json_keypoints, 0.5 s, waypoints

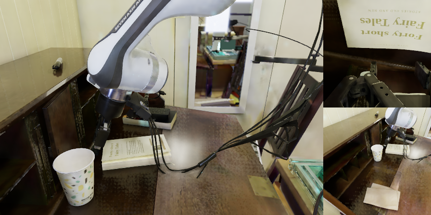R 681 -162 48, 38 12 -92, -27 96 1, 60. Camera 443 396 428, 7 -91 -41, -100 -8 0
{"arm": {"points": [635.3, -175.7, 158.7, 691.5, -200.3, 48.0, 669.6, -123.0, 48.9]}}

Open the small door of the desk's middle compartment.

{"arm": {"points": [615.4, -185.3, 131.8, 656.0, -215.0, 15.8, 634.3, -138.4, 15.9]}}
